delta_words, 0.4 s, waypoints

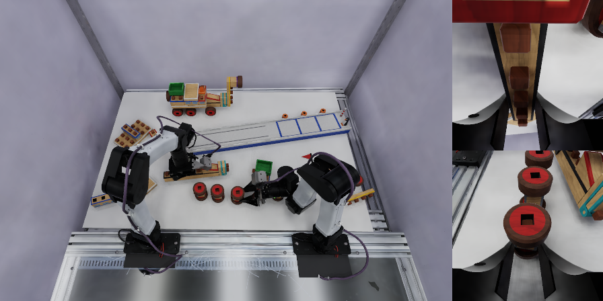R 42 922 345, -98 18 -1, -1 -2 100, 32. L -220 923 437, 2 100 -9, 11 -9 -99, 31. Camera 960, -2 86 51, 100 2 0

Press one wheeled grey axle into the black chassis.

R tipaway 0 close 32 L right 75 up 104 near 1 tipnear 4 tipright 32 close 31
